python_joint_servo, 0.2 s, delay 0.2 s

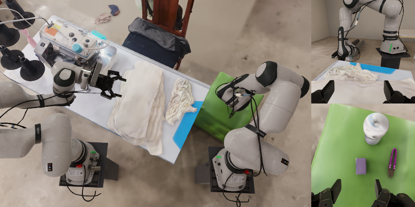R joints -25 67 11 -123 21 206 -26, 473 -545 -222, 25 -7 -97, -30 -95 0, 64. L joints -83 -64 99 -159 -11 141 114, 325 176 206, -17 -95 -25, -98 17 0, 89. Camera -152 -2 1289, 35 1 -94, 4 -100 0
right.servo_j([-0.444, 1.171, 0.197, -2.139, 0.369, 3.587, -0.454])
right.gripper.move(0.064)
left.servo_j([-1.455, -1.123, 1.734, -2.775, -0.195, 2.463, 1.991])
left.gripper.move(0.089)

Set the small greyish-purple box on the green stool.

finish()
